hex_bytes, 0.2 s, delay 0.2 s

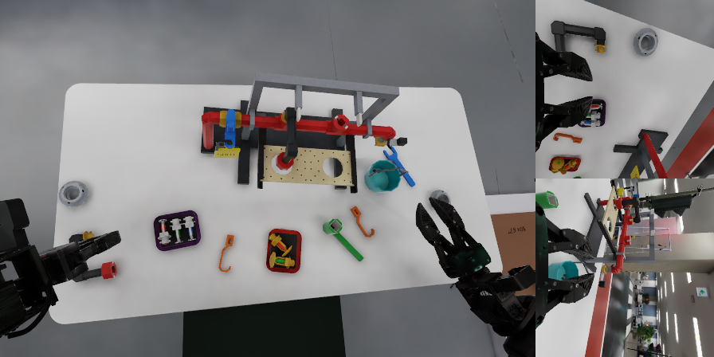R 475 669 133, -45 10 89, 89 0 45, 28. L -219 750 57, 31 86 40, 88 -42 23, 30. Camera 850, 16 95 25, 99 -16 0

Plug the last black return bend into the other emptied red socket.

800800800800800800B2C7826418119427E786FACE
